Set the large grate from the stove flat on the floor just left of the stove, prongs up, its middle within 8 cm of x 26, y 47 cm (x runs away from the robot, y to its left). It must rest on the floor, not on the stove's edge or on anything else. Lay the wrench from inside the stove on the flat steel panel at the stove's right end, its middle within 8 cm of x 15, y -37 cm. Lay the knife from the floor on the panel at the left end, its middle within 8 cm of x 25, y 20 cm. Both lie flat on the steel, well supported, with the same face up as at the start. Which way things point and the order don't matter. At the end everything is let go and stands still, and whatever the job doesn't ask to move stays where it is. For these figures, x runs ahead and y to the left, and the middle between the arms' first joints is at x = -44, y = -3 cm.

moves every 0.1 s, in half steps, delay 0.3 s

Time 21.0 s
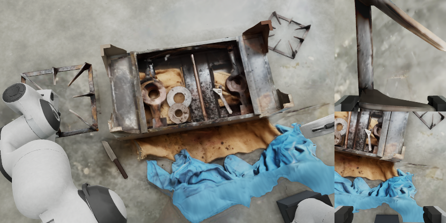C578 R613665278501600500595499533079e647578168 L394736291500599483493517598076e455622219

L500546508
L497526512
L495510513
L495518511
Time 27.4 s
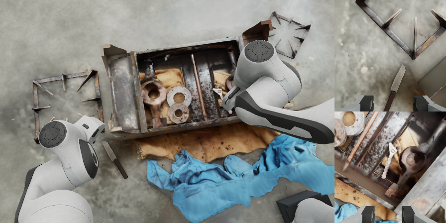C578 R570706312515598490572495569030e616584238 L431717267498600495558505581043e472586195

R477542521497492497500 L541508462505522497500
R484546517498492498500 L543516463505528497500
R486544515 L545518463502524498500
R492550508 L531534472502516498500
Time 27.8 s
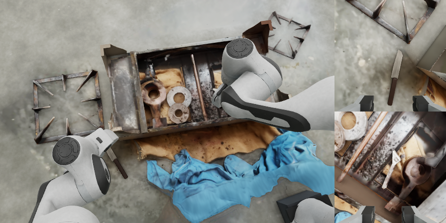C578 R563715318519598489567496574030e609592247 L440717259499600499573502568043e475581189

R503544503 L516552485500512498500
R506548501500498500500 L515568487502510498500
R504536501 L512544490502506500500
R502524500 L505528495
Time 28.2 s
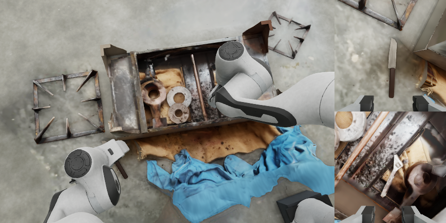C578 R561724320520597489565496576030e606598252 L447723253500600501582500557043e475581189

R504520501 L500526500
R504526499 L502536500
R504526499 L502532500
R504516501 L502518500
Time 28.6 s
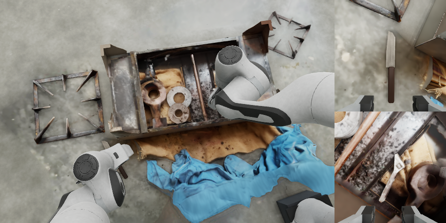C578 R562730319519597488565496576030e605601254 L449732251500600502584499554043e472586196

R502512498 L500514498
R502514498 L500516498
R502514498 L500516498
R504514501 L502514500
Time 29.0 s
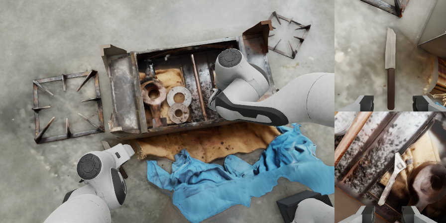C578 R563734319519597488564496576030e605603256 L449738252500600502584499554043e469590201

R504512501 L502514500
R502510500 L502508498
R500506500
hold
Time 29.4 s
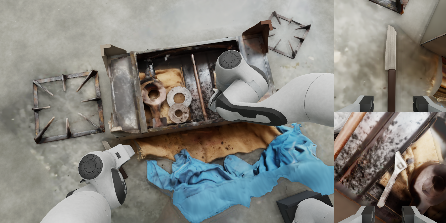C578 R563736319519597488564496576030e604604256 L449741252500600502584499554043e468592203

hold
hold
R500526500500498498505 L503522497
R502550498500498498505 L503546495498502500500
R504560499502500500505 L503562497
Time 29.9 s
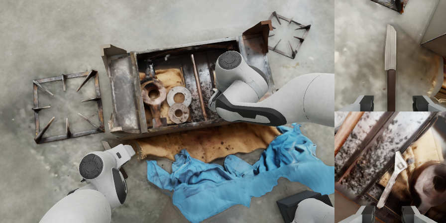C578 R564737319519597488564496576030e604604257 L449742252500600502584499554043e468593204

R506548499 L500560500498500502500
R508534500 L500546502
R507534495 L502540502
R507536497 L502532500
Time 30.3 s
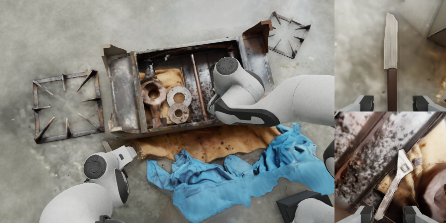C578 R564745318520597489564496577032e602609259 L450749250501600500584499554043e466599209

R504530499 L498524500
R502520500 L500516502
R500510500 L500510502
R502510500 L500510500
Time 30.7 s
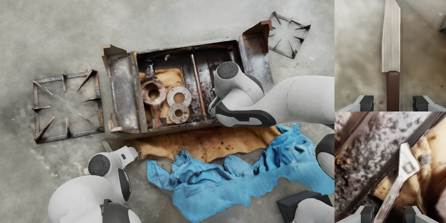C578 R566753317520597489564495577032e601613262 L450758250500600499584500554043e465606214

R502512498 L500510502
R504516499 L500512502
R502516498 L500512502
R502514500 L500512500
